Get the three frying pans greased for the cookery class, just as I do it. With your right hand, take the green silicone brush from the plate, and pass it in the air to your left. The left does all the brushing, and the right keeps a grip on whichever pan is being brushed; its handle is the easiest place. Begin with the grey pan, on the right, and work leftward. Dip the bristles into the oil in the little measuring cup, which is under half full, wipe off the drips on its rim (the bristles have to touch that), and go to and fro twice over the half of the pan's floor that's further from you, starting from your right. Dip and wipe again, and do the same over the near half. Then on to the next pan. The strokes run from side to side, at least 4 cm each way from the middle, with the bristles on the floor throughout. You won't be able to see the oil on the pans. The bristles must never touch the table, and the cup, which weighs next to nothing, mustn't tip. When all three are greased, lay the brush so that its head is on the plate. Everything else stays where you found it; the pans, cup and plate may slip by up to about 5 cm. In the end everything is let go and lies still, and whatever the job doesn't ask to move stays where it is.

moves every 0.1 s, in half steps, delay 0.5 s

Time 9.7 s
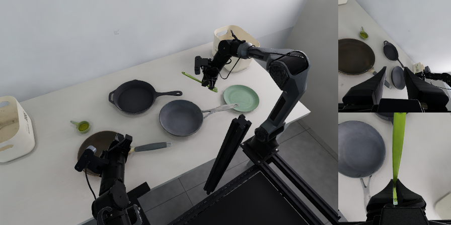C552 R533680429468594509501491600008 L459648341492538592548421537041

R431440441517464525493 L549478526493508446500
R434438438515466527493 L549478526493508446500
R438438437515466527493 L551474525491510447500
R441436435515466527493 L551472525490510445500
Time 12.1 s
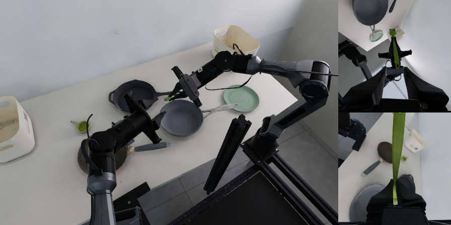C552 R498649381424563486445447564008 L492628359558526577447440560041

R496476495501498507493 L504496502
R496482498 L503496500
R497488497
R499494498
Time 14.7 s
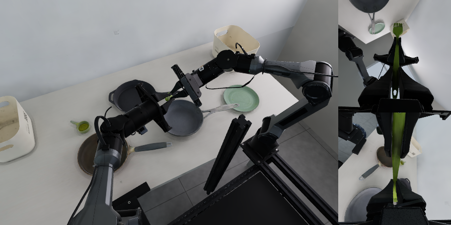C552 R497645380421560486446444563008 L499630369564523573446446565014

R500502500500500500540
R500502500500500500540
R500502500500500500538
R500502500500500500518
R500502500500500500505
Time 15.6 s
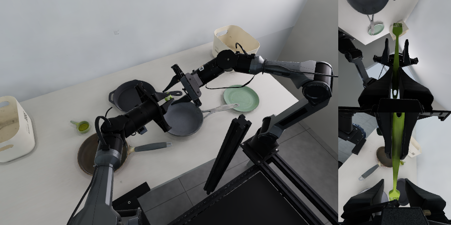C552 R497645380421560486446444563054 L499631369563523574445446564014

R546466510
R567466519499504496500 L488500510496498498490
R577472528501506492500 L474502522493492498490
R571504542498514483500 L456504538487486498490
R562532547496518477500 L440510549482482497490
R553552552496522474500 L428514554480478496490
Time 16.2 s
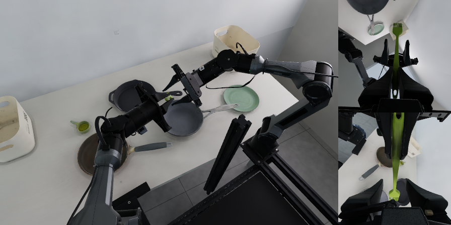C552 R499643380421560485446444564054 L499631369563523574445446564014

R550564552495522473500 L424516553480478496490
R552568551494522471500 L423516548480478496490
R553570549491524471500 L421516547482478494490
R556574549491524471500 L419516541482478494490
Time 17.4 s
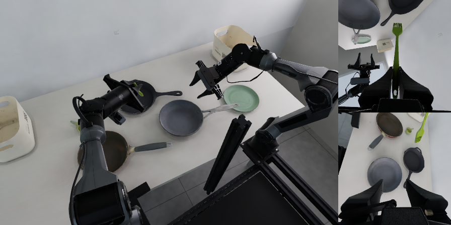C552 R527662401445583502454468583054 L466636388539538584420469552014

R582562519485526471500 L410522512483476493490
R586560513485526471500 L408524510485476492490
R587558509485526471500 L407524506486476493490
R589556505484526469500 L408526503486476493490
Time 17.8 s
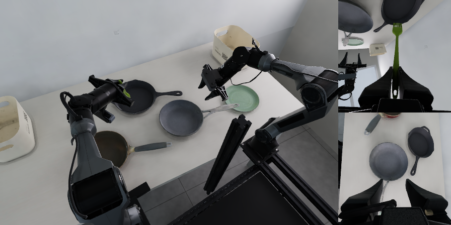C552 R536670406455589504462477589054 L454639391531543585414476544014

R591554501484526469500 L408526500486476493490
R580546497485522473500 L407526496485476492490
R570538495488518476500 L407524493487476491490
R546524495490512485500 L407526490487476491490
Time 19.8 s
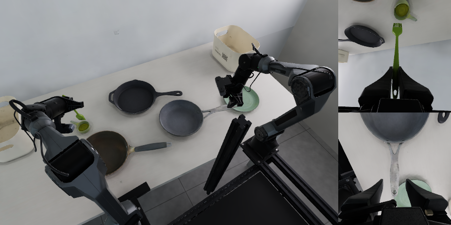C552 R563687409486599498485500599054 L402661388500562578400502499014

L486514496
L486510496
L486508496
L489508496
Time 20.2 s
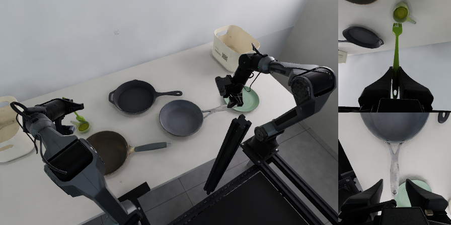C552 R563687409486599498485500599054 L401663388500562578400502498014

L489508496
L490506498
L493504498
L496502498
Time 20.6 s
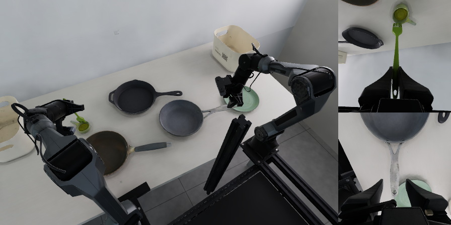C552 R563687409486599498485500599054 L401664388500562578400502498014

hold
hold
hold
hold
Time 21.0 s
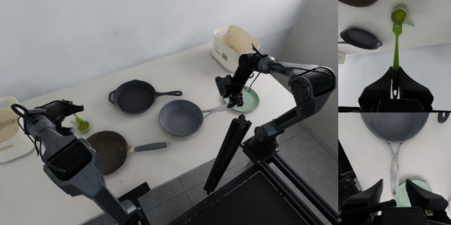C552 R563687409486599498485500599054 L400665387498563578400501496014

R496530501 L500524500
R491558502 L500548500498498501490
R488568505 L500558500
R484562509 L500558500
R484544509 L500542503
R485534507 L501528504
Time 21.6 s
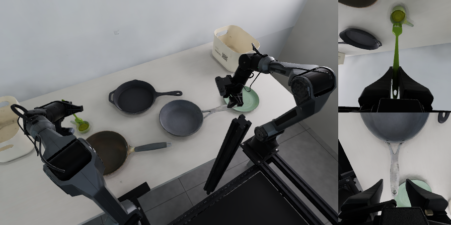C552 R564689408487599496486502599054 L400667387498562578400501496013

R488520505 L503514503
R490510504 L504504502
R493504504 L505492490
R493502504 L506482479500500500490
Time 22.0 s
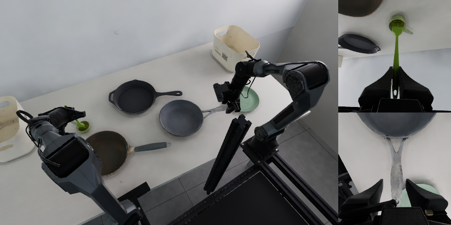C552 R563698408488599496486502599054 L399675387496563577400501495013

R493502504 L508476472500498500490
R493502504 L509472468
R494502502501498502460 L509474471
R496500501501498502460 L510478478502500499490
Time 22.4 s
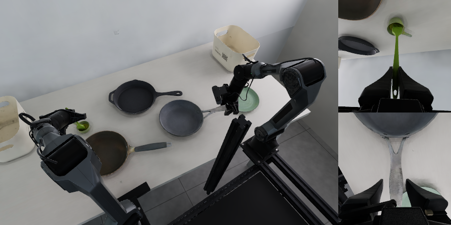C552 R562700408487599497486502599054 L398677387495563577400500494014

R497500500501500502460 L511480482
R500500500500500500478 L511480482
R500500500500500500478 L511478482500500500490
R500500500500500500478 L513476481
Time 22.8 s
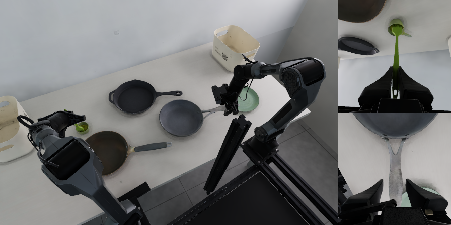C552 R562701409487599497486501599041 L398675382493563577400499492013

L529456488502504499490
L544436496502510499490
L557420501502514499490
L548434504500512500490
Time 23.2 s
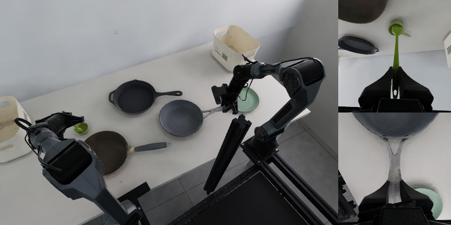C552 R562701409487599497486501599023 L398673380492563577400499490013

L563454515500516500490
L579472521500520500490
L592480527502526499490
L599484526502528499490
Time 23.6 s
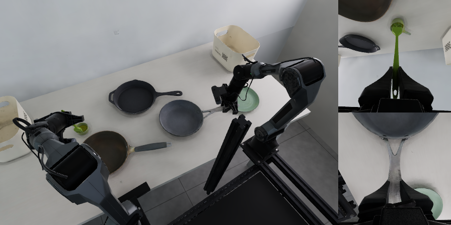C552 R562701409487599497486501599023 L402666378493563578400500491013

L602490523502528499490
L601490522502528499490
L601488522502528499490
L601488522502530499490
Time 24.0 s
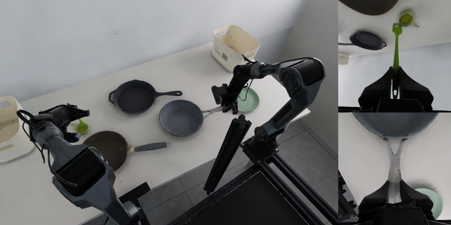C552 R562701409487599497486501599023 L411661381499562578400499500013

L602486520502530499490
L602488520503530500490
L602490520503530500490
L601490519503528500490
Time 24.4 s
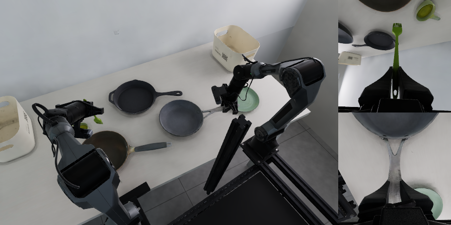C552 R562701409487599497486501599023 L427661386511562577401500515013

L599490520502528499490
L598490521502528499490
L595490521502526499490
L595492524502526499490
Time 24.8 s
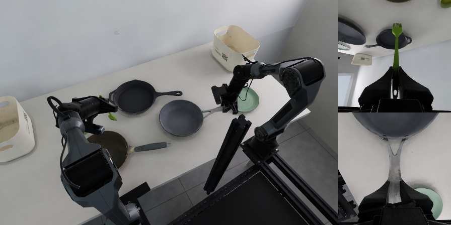C552 R562701409487599497486501599023 L440661389521562575404500528013

L595494524502526499490
L592496524502526499490
L593496522503526497490
L593496522506526495490
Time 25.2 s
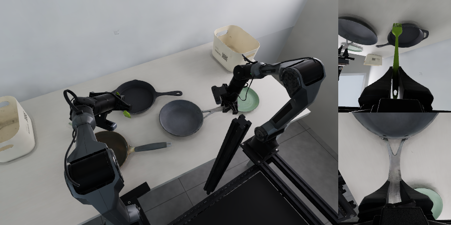C552 R562701409487599497485501599023 L455660393532562572409499541013

L592496521506524495490
L592502521506524495490
L592508521507524496490
L591512522509524495490
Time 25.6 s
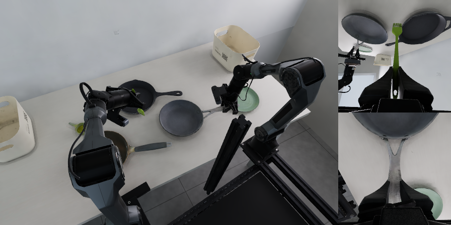C552 R562701409487599497485501599023 L470660397542561567416500554013

L589514524507522496490
L588516525507520496490
L585516525506518498490
L558508516504512499490
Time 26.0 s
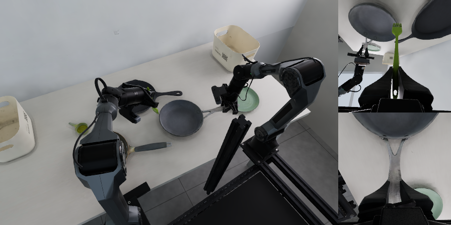C552 R562701409487599497485501599023 L485662399553558562424501565013

L550506515504510499490
L547504515504510499490
L550506515506510500490
L547504512504510499490
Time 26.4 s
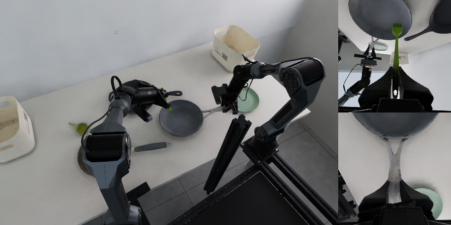C552 R562701409487599497485501599023 L498666403561556557431501573013

L539502511504508499490
L529498509504506499490
L525496508
L524496506503504500490
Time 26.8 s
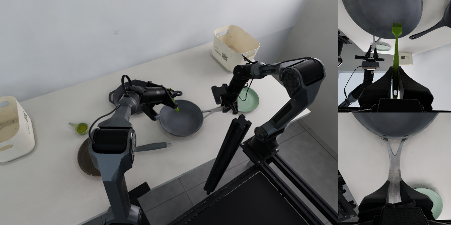C552 R562701409487599497485501599023 L505669405563555554435500576013

L525496505
L525496505502506499490
L525496505502506499490
L520494504
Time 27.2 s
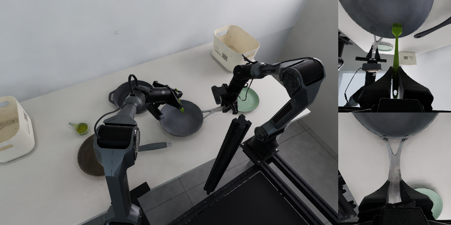C552 R562701409487599497485501599023 L510671407565555553437500577013

L515494503
L513492500
L510492499
L510490499
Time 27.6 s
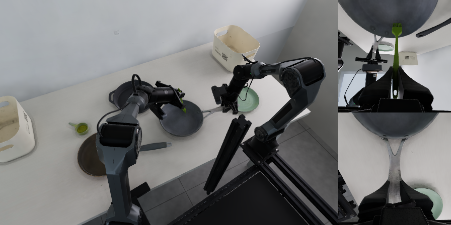C552 R562701409487599497485501599023 L512672408565555552438499578013

L510490499
L509492498
L506496498
L505498496
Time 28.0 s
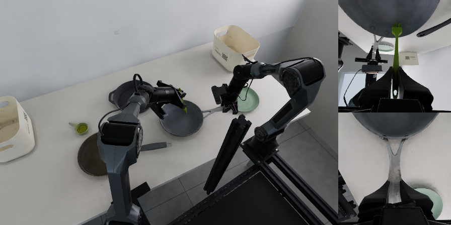C552 R562701409487599497485501599023 L513672408566554552438499579013

L503498497
hold
hold
hold
hold
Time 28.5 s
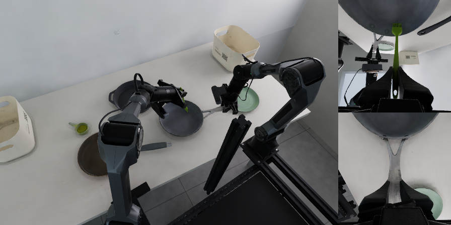C552 R562701409487599497485501599023 L514671408566554552439499579013

hold
hold
L502524499
L503548497
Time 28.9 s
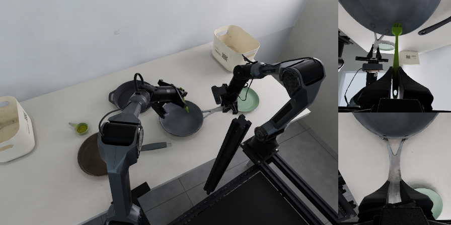C552 R562701409487599497485501599023 L514671408567554552439499579013

L503556497
L500558500
L470538486500494503490
L442524473500490503490
L434516467497488503490
L423502466500486503490
L422496462500486503490
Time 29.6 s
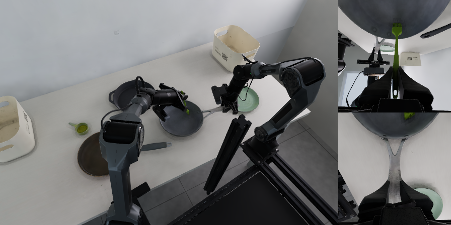C552 R562701409487599497485501599023 L516677407568553550441500580013

L433496462500488503490
L433498460500486503490
L430498455500484503490
L436498460498486501490
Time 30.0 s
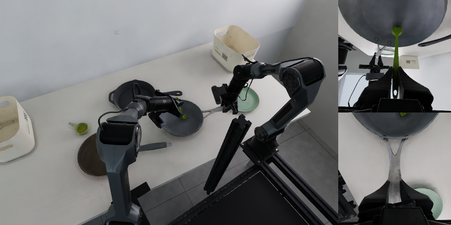C552 R562701409487599497485501599023 L508681402565555552437501578014

L482496492500496500490
L530496522502506499490
L551498535504512499490
L564502540503512497490
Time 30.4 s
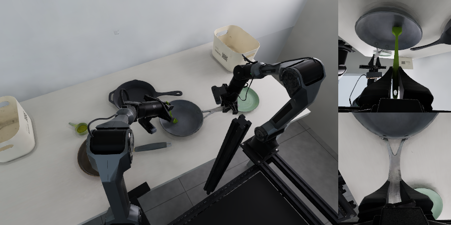C552 R562701409487599497485501599023 L497680395560557556432501573014

L568506542502512499490
L562506539502510499490
L564506540502510499490
L563508543501508502490
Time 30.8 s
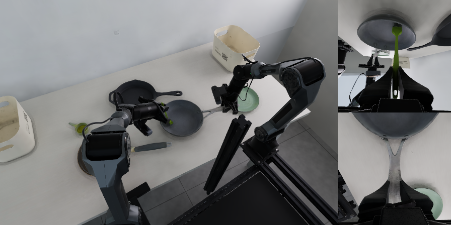C552 R562701409487599497485501599023 L497678397561555557432500573014

L562508544501506502490
L513510515500500503490
L463512485497492503490
L434514467497488503490
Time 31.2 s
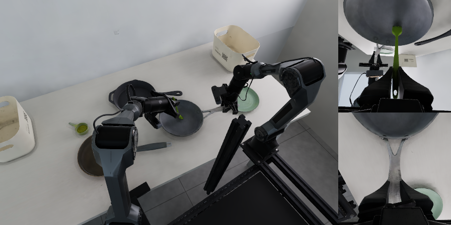C552 R562701409487599497485501599023 L510678404567553552439499579014

L421508460497486503490
L417498458498484504490
L426496461498486504490
L428496456498486504490
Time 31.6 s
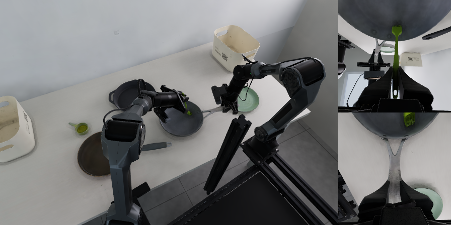C552 R562701409487599497485501599023 L515679406568553550441500581014

L425498453500484503490
L428500454500486503490
L478498487501496502490
L527496519502506499490
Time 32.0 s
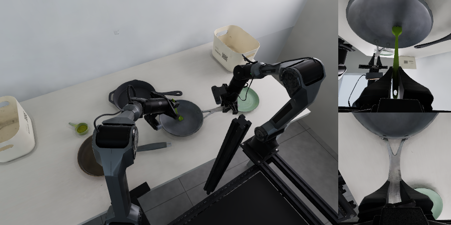C552 R562701409487599497485501599023 L502680399562556554434501575014

L550496536503510497490
L562502541503512497490
L568508542503512497490
L564508537502512499490
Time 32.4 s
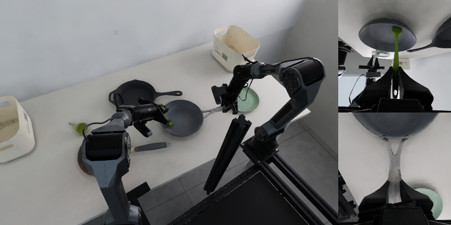C552 R562701409487599497485501599023 L493680393558557558430501571014

L564506540502510499490
L565504544502508499490
L565506544501506502490
L535502525
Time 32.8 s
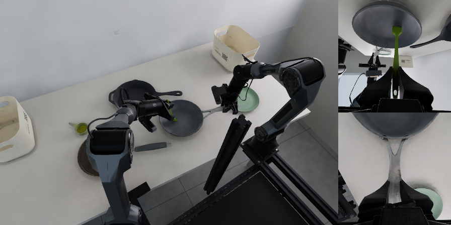C552 R562701409487599497485501599023 L503679400564555555435499576014

L505496509
L465458496498492501490
L438420490498488501490
L420414487498484501490
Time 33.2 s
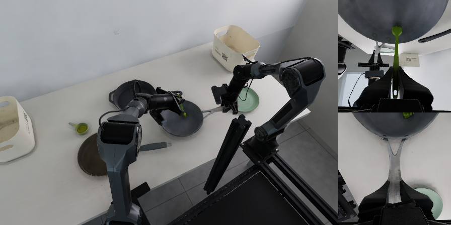C552 R562701409487599497485501599023 L515678407568552551441499581014

L410428485498482501490
L415450484498482501490
L412466481497482503490
L412474478496482501490
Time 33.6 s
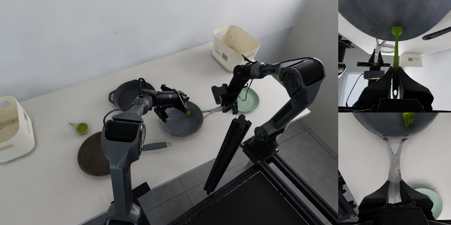C552 R562701409487599497485501599023 L514674407567554551440499580014

L411476479496480501490
L409482481494478502490
L408490482494476505490
L408496482494476505490
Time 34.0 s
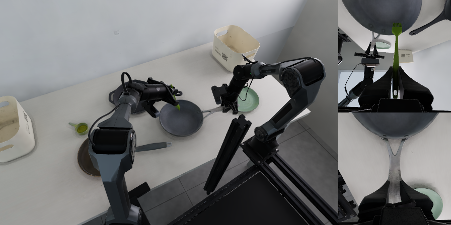C552 R562701409487599497485501599023 L499663405561554558432499573014

L406498480494476505490
L405500482495476504490
L406500480495476504490
L407500478497476503490
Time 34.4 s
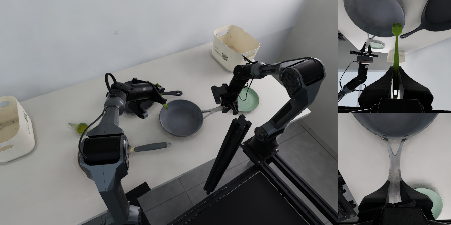C552 R562701409487599497485501599023 L485660403553557563424500565014

L408500476498474501490
L408500476498474501490
L408500476498474501490
L407498478500474500490
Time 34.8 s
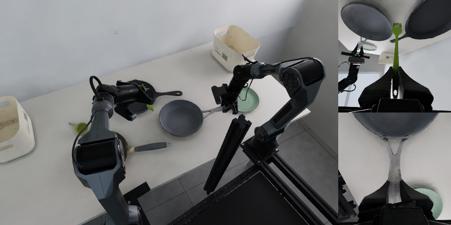C552 R562701409487599497485501599023 L472660401545559567417500556014

L407498478500474500490
L407500478500476500490
L408500476500476500490
L411500476500476500490
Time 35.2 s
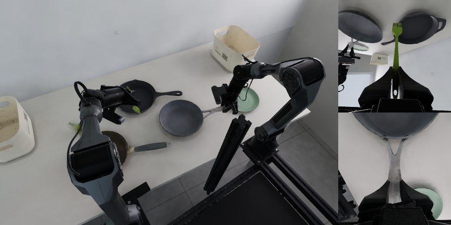C552 R562701409487599497485501599023 L457660398535561571410500544014

L411500476498476501490
L409502478498476501490
L408502479498476501490
L405504482498476501490
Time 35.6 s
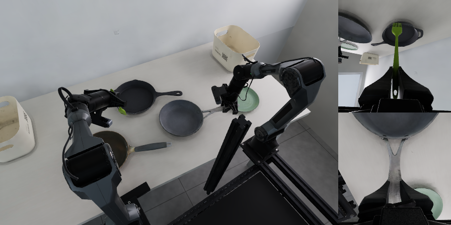C552 R562701409487599497485501599023 L442660395525561575405500531014

L405510482498476501490
L406514483497476500490
L412518484497478500490
L419518486498480501490
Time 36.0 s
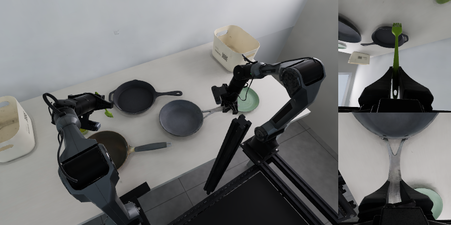C552 R562701409487599497485501599023 L428659391515561578402500519014

L430518486498482501490
L441516490498484501490
L448512492501488502490
L457510493501488502490
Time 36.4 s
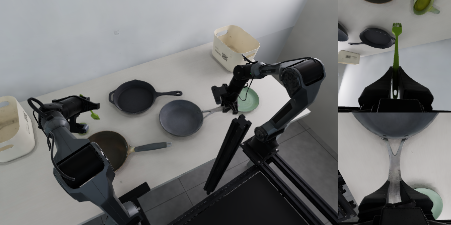C552 R562701409487599497485501599023 L415661389506562578400500508014

L461508494500490503490
L468508496500490503490
L468508496501492504490
L466510495501492504490
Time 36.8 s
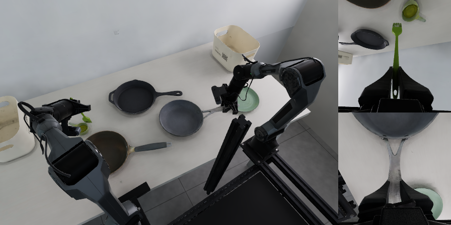C552 R562701409487599497485501599023 L407663387502563578400501502014

L466512495500492503490
L469508495501492502490
L475504498503492503490
L480502499503494503490
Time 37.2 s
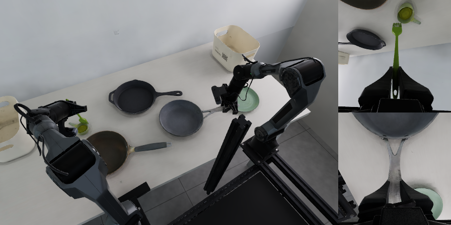C552 R562701409487599497485501599023 L404664386500563578400501499014

L483502499503494503490
L485502497
L485504497
L487504498
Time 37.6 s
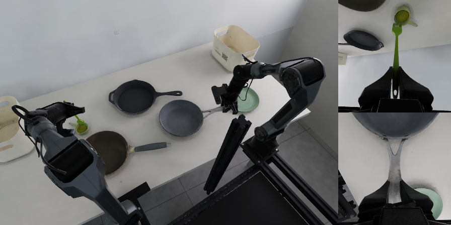C552 R562701409487599497485501599023 L401665386499563577400501497014

L493506498
L499504498
hold
hold
